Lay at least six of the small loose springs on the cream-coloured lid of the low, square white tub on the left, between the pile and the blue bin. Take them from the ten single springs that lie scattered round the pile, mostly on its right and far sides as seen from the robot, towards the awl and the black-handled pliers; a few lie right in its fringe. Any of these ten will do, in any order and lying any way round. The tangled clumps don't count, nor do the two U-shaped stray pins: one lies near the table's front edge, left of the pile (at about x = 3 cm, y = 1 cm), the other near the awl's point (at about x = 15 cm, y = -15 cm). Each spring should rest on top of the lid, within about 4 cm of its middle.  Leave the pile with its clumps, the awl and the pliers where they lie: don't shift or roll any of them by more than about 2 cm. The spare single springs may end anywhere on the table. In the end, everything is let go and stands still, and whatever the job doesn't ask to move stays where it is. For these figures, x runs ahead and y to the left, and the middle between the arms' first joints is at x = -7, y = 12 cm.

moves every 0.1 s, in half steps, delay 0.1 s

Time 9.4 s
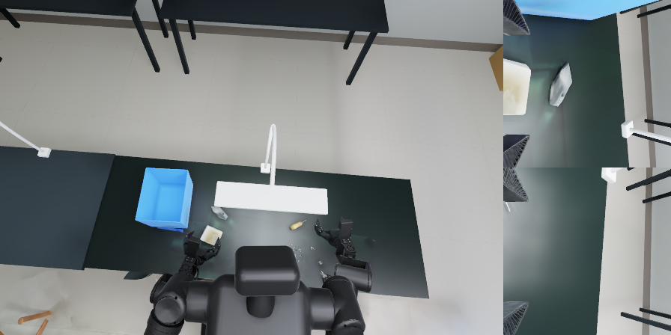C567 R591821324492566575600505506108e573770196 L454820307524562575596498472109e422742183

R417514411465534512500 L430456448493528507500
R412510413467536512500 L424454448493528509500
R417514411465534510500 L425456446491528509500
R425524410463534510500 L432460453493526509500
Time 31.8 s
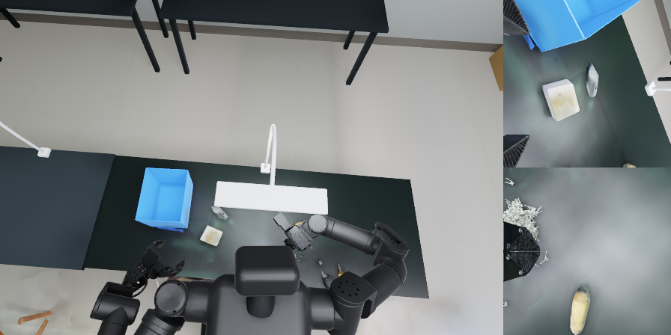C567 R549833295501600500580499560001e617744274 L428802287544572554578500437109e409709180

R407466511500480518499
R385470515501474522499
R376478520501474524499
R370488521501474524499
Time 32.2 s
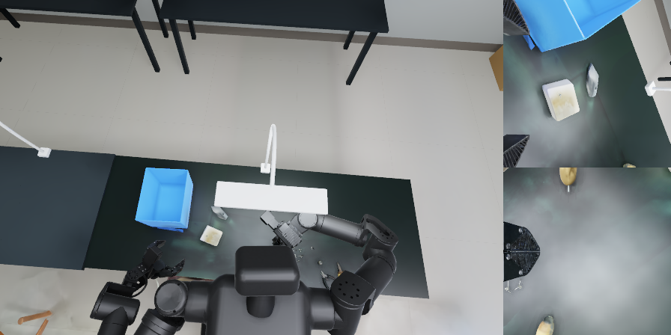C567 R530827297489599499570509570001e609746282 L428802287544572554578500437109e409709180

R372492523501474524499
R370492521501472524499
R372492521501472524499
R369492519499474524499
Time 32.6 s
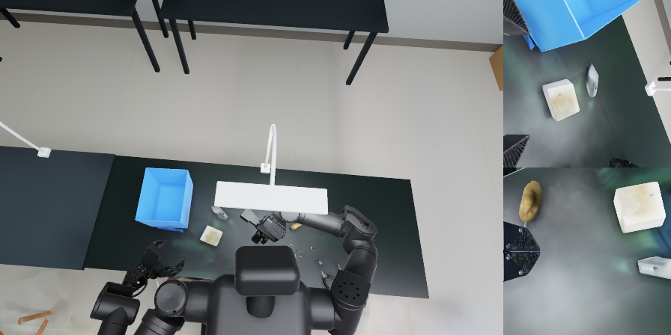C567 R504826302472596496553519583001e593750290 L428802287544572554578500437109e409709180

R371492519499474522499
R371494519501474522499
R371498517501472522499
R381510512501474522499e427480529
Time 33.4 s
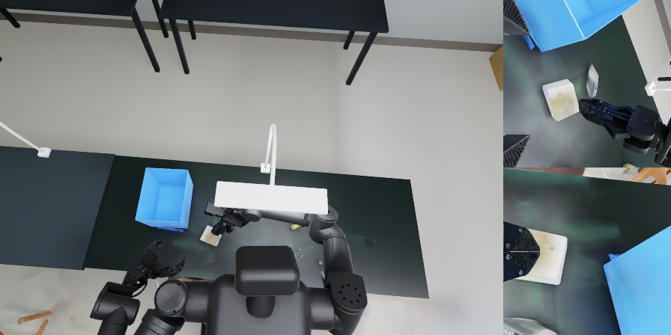C567 R458829308450585483516528595001e564749300 L428802287544572554578500437109e409709180

R475530495
R487518493
R495508493
R498502496
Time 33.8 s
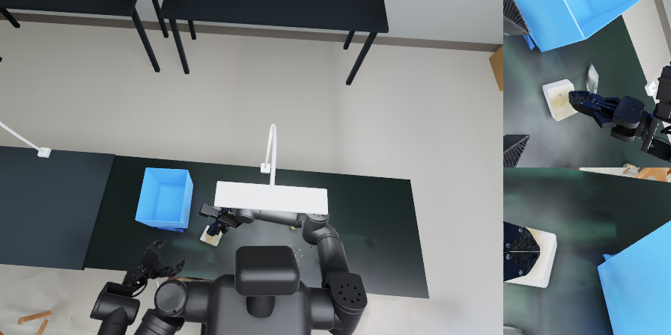C567 R454833308450585483515528595001e558749299 L428802287544572554578500437109e409709180

R498502496
R500502496
R500500496
R500500496
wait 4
R500500500500500500535
R500500500500500500535
R500500500500500500527
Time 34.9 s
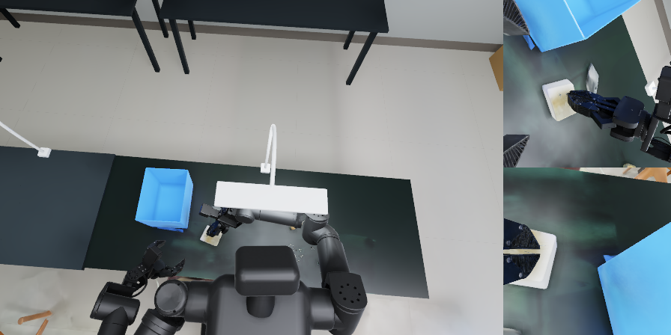C567 R454834308449585482515529595016e558749299 L428802287544572554578500437109e409709180

R500500500500500500511
hold
hold
hold
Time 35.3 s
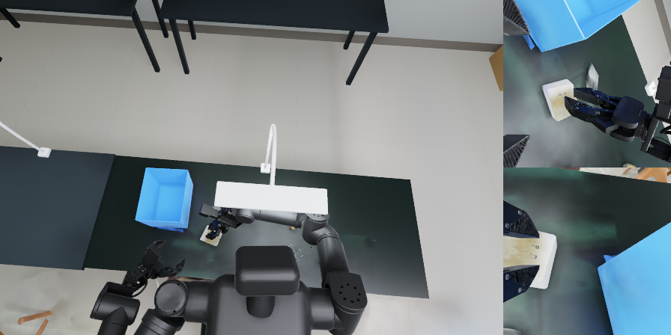C567 R454834308449585482515529595035e559749299 L428802287544572554578500437109e409709180

hold
R510486501
R522472501
R559462507499514492500
R587460506498526486500
R608472498498536482500
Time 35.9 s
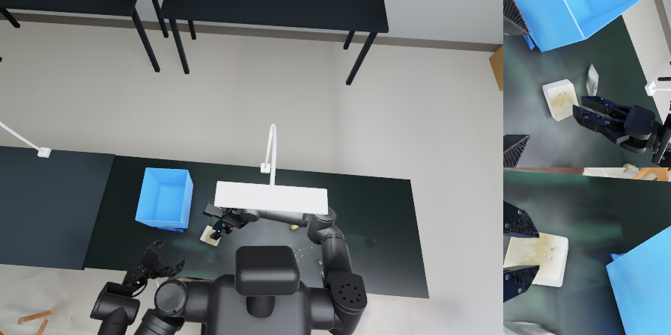C567 R462828307452586485522529593035e565750298 L428802287544572554578500437109e409709180

R618486491496542480500
R623502484494544479500
R625510484494544479500
R627514481494542479500e589510454
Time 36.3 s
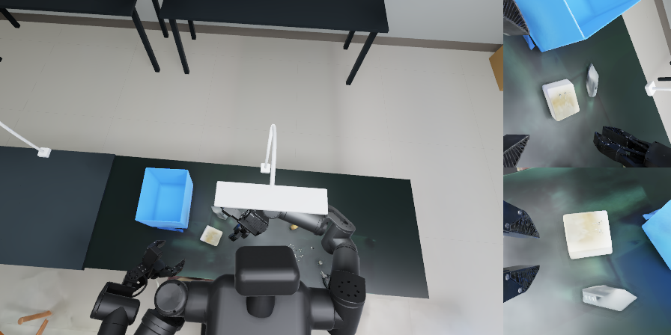C567 R486826306463593495552525581035e581757290 L428802287544572554578500437109e409709180

R629516483493542477500e591500451
R631516483495542474500
R629516481495544476500
R629518481495544476500
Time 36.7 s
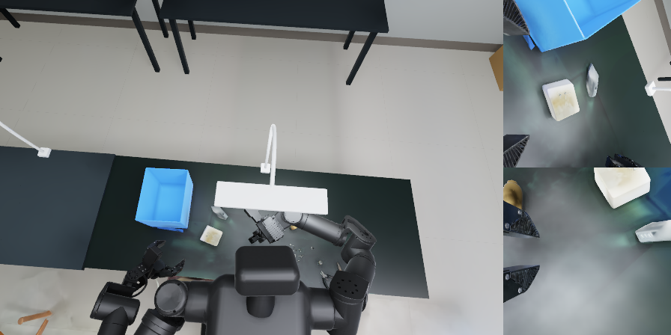C567 R511829302478598500578517560035e598757280 L428802287544572554578500437109e409709180

R629520481493542477500
R621524482494540479500
R613528487496538478500
R593530489498526484500e547468472
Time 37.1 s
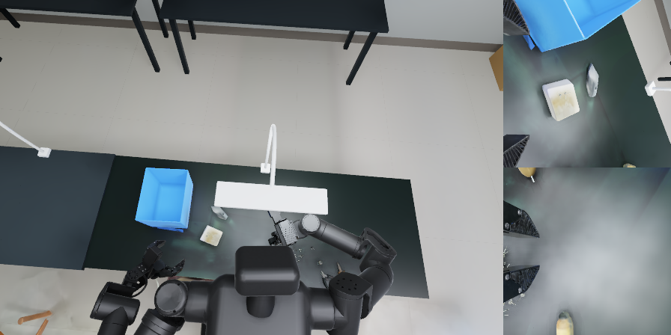C567 R539834299496600501595504530035e612753269 L428802287544572554578500437109e409709180

R576528491499516490500e540466481
R556520498499506494500
R536516500
R518510500
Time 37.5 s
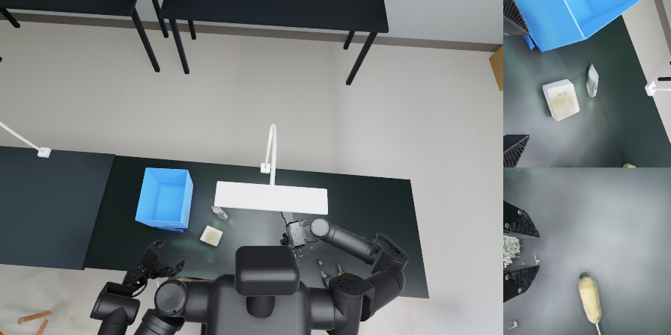C567 R549838298500600500597500524035e618750265 L428802287544572554578500437109e409709180

R510504499
R504502502
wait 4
R500506500
R500512500
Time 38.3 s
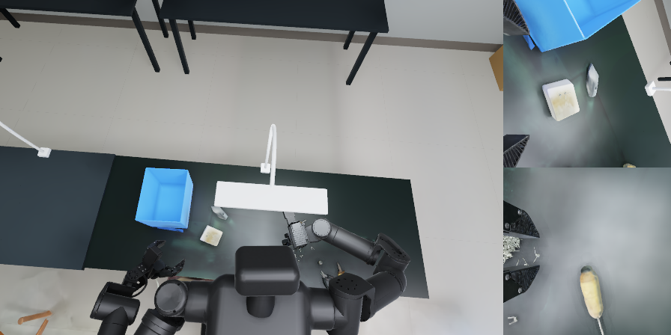C567 R551839298500600500597500524035e619749265 L428802287544572554578500437109e409709180

R498514498
R498510498
R498510498
R498514500
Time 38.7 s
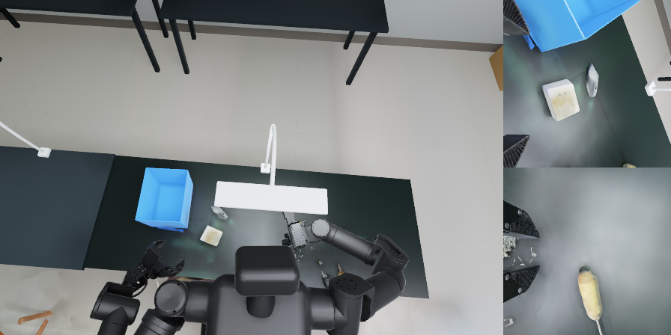C567 R551841298501600500597499524035e618750265 L428802287544572554578500437109e409709180

R500514498
R500514498
R498514498e501496506
R498514498e499496506
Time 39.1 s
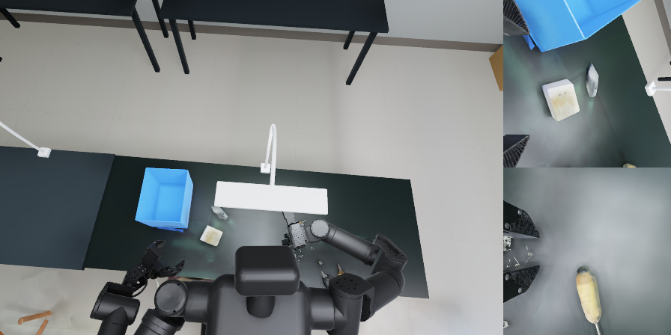C567 R551844298500600500597500524035e618750265 L428802287544572554578500437109e409709180

R500512502
R500512502
R498508500
R498508498
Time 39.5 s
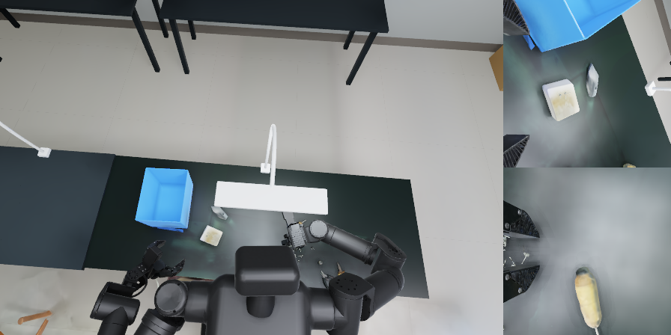C567 R551846298501600500597499524035e617750266 L428802287544572554578500437109e409709180

R498508498
R498508498
R498506500
R498506500
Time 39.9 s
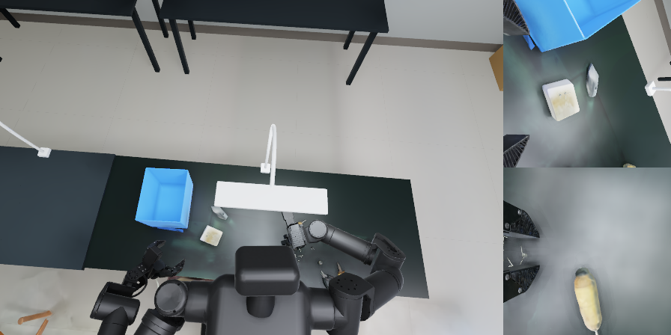C567 R551847298501600500597499524035e617751266 L428802287544572554578500437109e409709180

R498506500
R500500500
hold
R500498500
R500496500
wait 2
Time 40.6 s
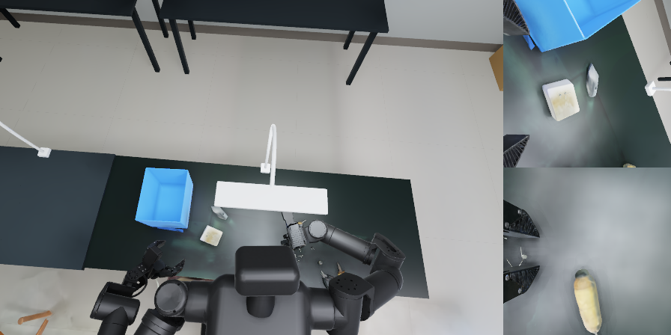C567 R551847298500600500597500524036e617751266 L428802287544572554578500437109e409709180

hold
hold
R500498502500500500464
R500500500500500500464
R500500500500500500474
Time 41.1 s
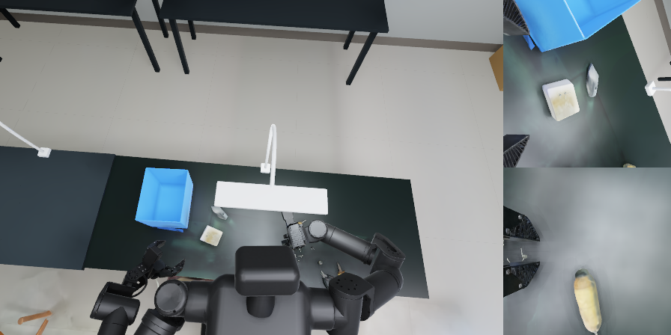C567 R551847298500600500597500524016e617751266 L428802287544572554578500437109e409709180

R500500500500500500493
hold
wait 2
R500488500
R500474500
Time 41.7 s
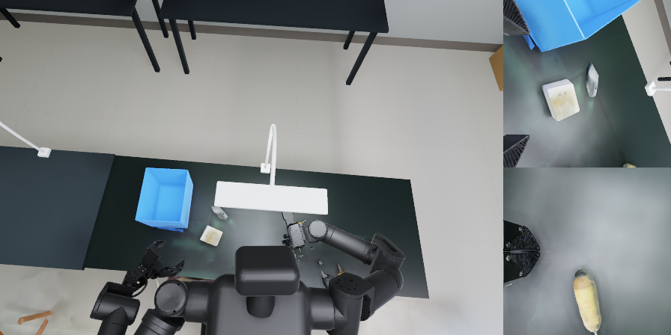C567 R551846298501600499597500524004e617750266 L428802287544572554578500437109e409709180

R500458502
R500448504
R498466504
R498488504
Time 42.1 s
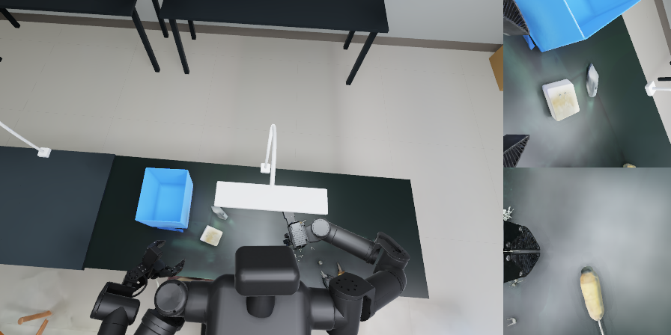C567 R551839298501600499597500524004e619748266 L428802287544572554578500437109e409709180

hold
hold
R486488502
R470478503500502500497
R432468506493522507497
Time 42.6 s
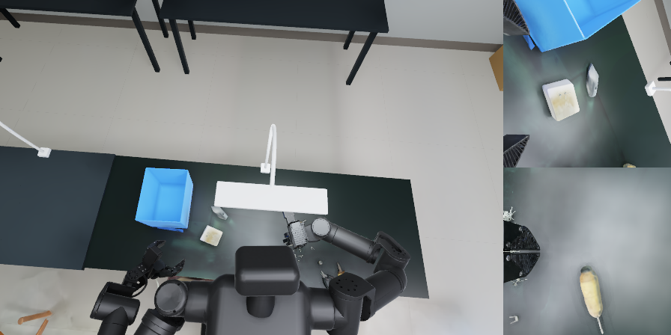C567 R550837298501600499597499523004e618749267 L428802287544572554578500437109e409709180

R408464506485540512497
R390470507481548512497
R382478505481550512497e444532537
R376484504480552514497e440530535
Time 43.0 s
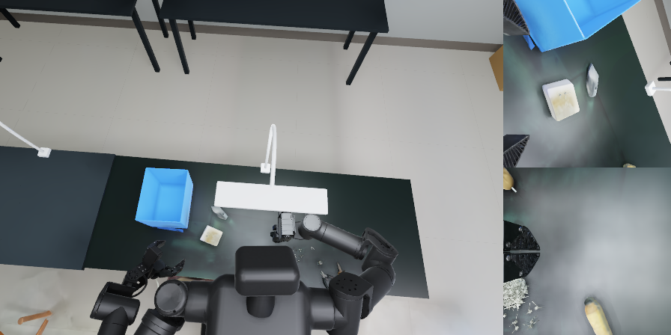C567 R531831299493599490600507494004e610755271 L428802287544572554578500437109e409709180

R380488508481550512497
R380492506479550512497
R375492502480550514497
R378492504480552514497e425530515
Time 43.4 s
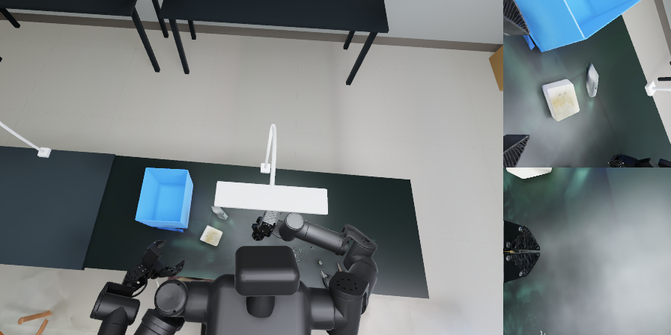C567 R504828301477595481587512452004e594763276 L428802287544572554578500437109e409709180

R375492502480552514497e423524517
R380494506479550512497
R378496504479550512497
R381508502479550512497
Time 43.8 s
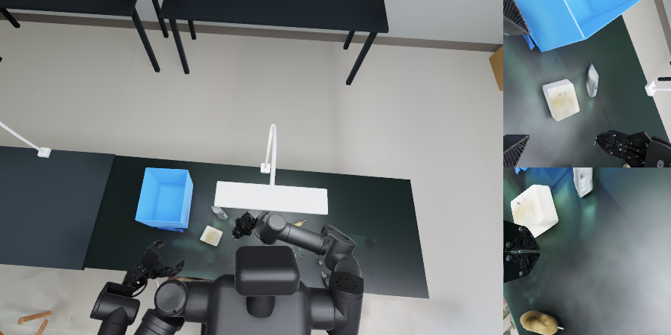C567 R483827303462590479565510425004e580768277 L428802287544572554578500437109e409709180

R383516499481548512497
R409528496487532508497e431512492
R429534494491516505497e446500502
R460534503498506500497
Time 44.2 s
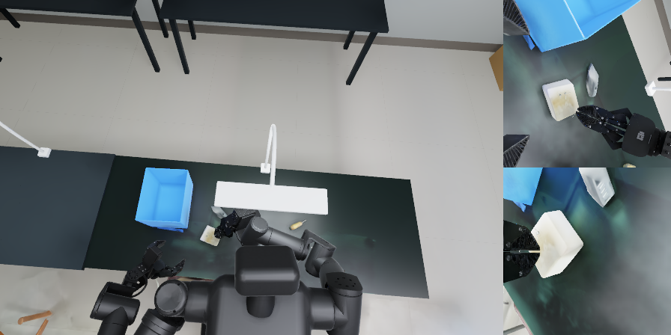C567 R463831303450585482541504409004e564773274 L428802287544572554578500437109e409709180

R472526499
R485514496
R494506497
hold
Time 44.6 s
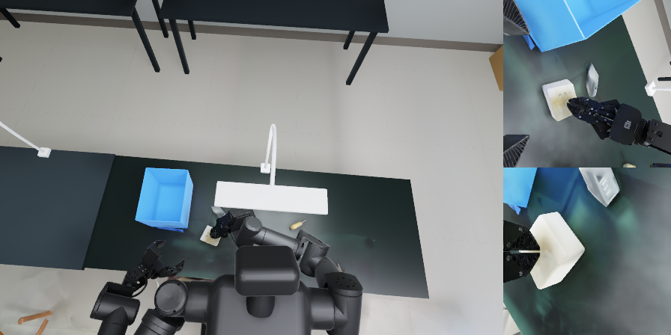C567 R458835304450585482539504408004e560773274 L428802287544572554578500437109e409709180

hold
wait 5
R500500498500500500514
R500500500500500500512
R500500500500500500509
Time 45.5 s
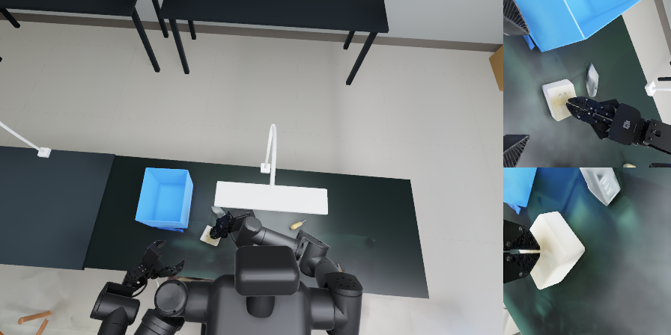C567 R458835303450585482540504408011e560773274 L428802287544572554578500437109e409709180

hold
hold
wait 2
R510484501
R522470501
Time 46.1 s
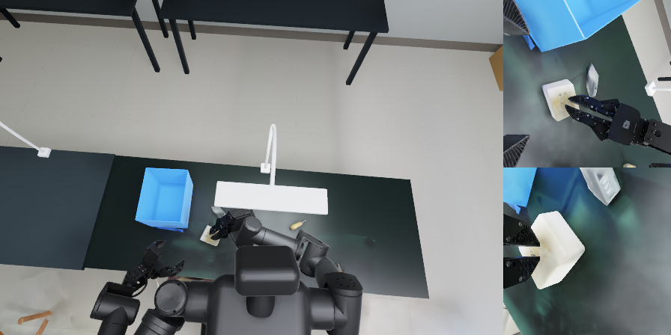C567 R458835303450585482540504408013e561773274 L428802287544572554578500437109e409709180

R558462499504490498500
R586460496509480493500
R612474489515470488500e600468531
R621484482519464488500e608460528
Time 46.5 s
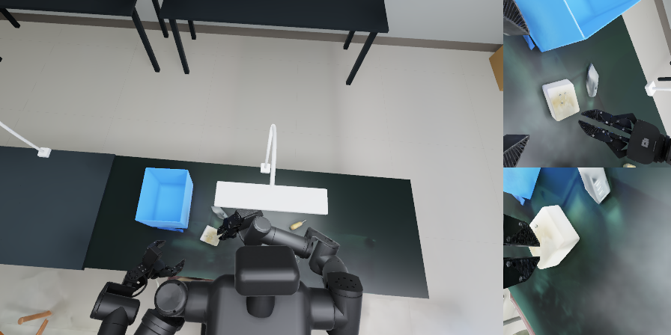C567 R473827301455587480551506414013e574770276 L428802287544572554578500437109e409709180

R632500479518462484500
R630506475518462484500
R628508473517462486500
R630508473517460486500
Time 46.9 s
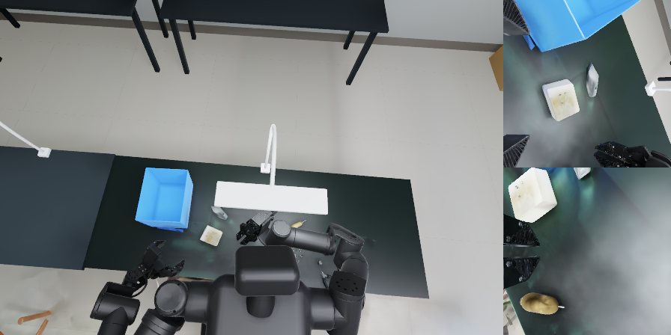C567 R495827296468593481571510430013e592763278 L428802287544572554578500437109e409709180

R630508475518462484500
R630508475516462484500
R630508471516462484500e584432478
R630510475516464484500e581430469
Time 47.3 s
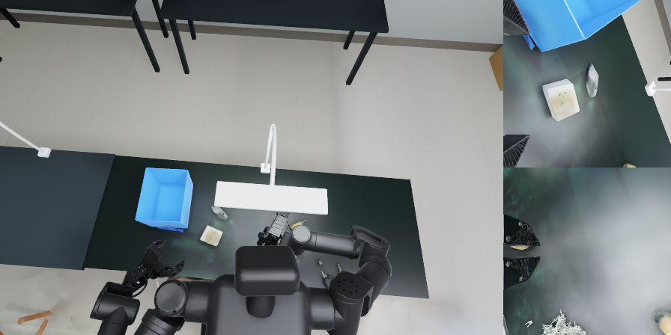C567 R523829290484598487590509457013e612751273 L428802287544572554578500437109e409709180

R628512475517462486500
R628516477517462486500
R622520478514466484500
R613524481515468486500
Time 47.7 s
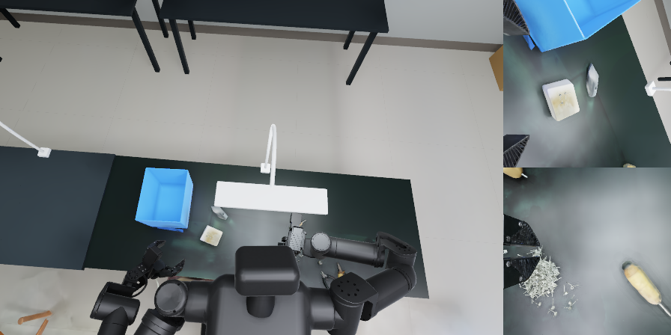C567 R545832286494600495598505481013e624740266 L428802287544572554578500437109e409709180

R591526486509480491500
R577526487503492494500
R554522494
R542518495
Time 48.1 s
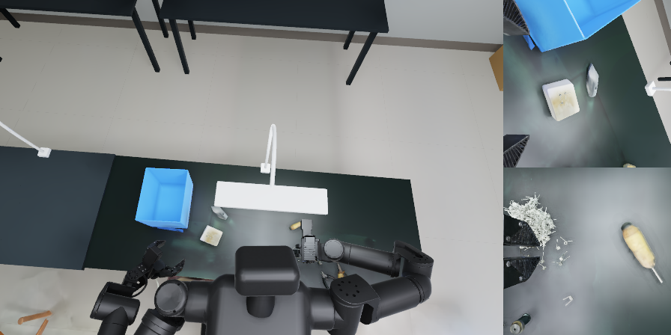C567 R561837284500600500600500494013e631732258 L428802287544572554578500437109e409709180

R520510498
R510504499
hold
hold
